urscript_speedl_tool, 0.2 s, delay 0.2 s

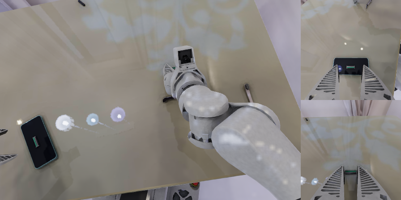R 26 557 287, -12 73 68, 99 2 15, 39. L -454 471 26, 38 88 30, 53 6 -84, 71. Camera 580, -10 95 29, 99 10 0

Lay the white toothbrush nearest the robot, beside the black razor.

speedl(in_tool([0.049, 0.029, -0.148, -0.02, -0.07, -0.02]), a=5) # right
rq_move(136) # right
speedl(in_tool([0.000, 0.000, 0.000, 0.00, 0.00, 0.00]), a=5) # left
rq_move(102) # left
